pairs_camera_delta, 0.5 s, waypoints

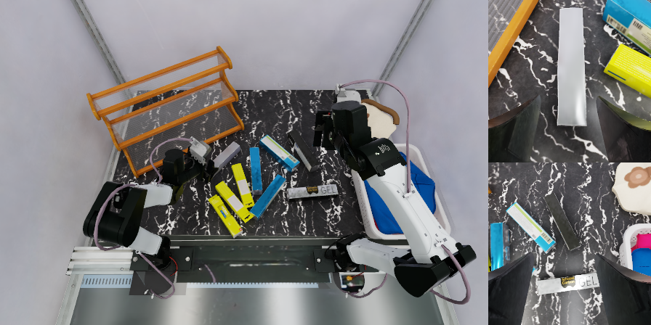R 245 -84 784, 2 -46 89, 100 1 -2, 68. L -128 5 1018, 60 -43 67, 76 56 -33, 62. Camera 941, -2 -51 -86

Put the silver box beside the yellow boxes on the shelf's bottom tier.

R: position x=+0 y=+0 z=+0 rotation rx=+0.1 ry=-0.1 rz=+0.0 grip=-1 | L: position x=+1 y=+29 z=+33 rotation rx=-1.0 ry=+0.1 rz=+0.0 grip=+1
